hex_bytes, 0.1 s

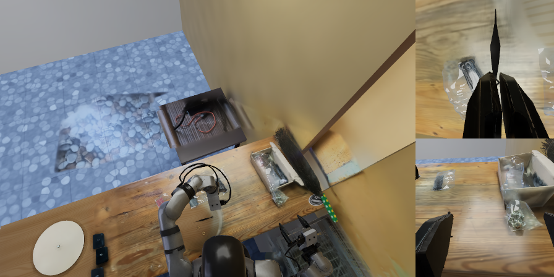R 328 913 116, -39 25 89, 92 5 39, 80. L 35 988 250, 23 97 2, -96 23 -15, 5. Camera 1041, 0 88 48, 100 0 0

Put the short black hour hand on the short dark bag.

8008008008008008000007947B982682A7BC6EBFC9
